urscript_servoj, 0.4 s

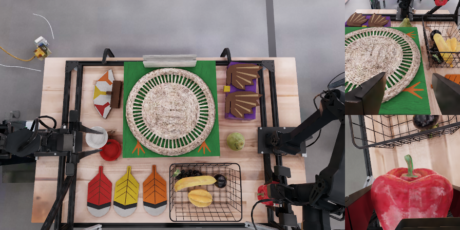R joints 70 59 55 -65 13 78, -193 -348 187, -26 33 -91, 94 -13 -31, 65. L joints 0 37 54 -46 0 0, -2 221 306, 0 -87 -49, -100 0 -1, 45. Camera -2 -3 920, 13 -1 -99, 0 -100 1
servoj([1.2245, 1.0375, 0.9662, -1.1324, 0.2345, 1.3656]) # right
rq_move(47) # right
servoj([-0.0001, 0.6450, 0.9476, -0.8061, -0.0036, 0.0008]) # left
rq_move(111) # left

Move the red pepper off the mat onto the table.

servoj([1.1862, 1.3541, 0.7388, -0.7936, 0.3148, 1.7024]) # right
rq_move(175) # right
rq_move(108) # left
